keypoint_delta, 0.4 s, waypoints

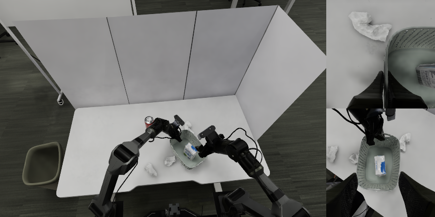R 170 799 346, -38 81 44, 76 1 65, 61. L 68 988 486, 41 90 15, 56 -12 -82, 2. Camera 1074, -2 82 57, 100 2 0

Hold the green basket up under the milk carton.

R501500498500502496507501502 L501513498499498504505498496
